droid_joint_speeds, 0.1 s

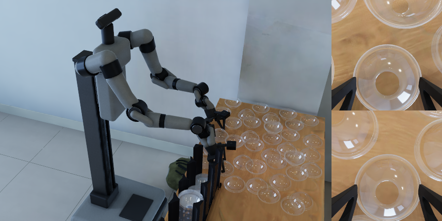R joints -25 -2 -8 -67 7 58 -3, 669 -120 32, 51 11 -85, 21 -98 0, 78. L joints -8 16 -16 -104 17 69 -2, 576 124 28, 49 -18 -85, -35 -94 0, 78. Torso joints 696. Base. Camera 927 -1436 1239, -32 76 -56, 92 39 0

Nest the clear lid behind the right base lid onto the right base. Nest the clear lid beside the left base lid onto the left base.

[0.06, 0.00, 0.00, -0.22, 0.04, 0.21, 0.05, 0.16, 0.01, 0.00, 0.01, -0.04, 0.01, 0.05, 0.00, 0.15, 0.000, 0.000, 0.000, 0.00]
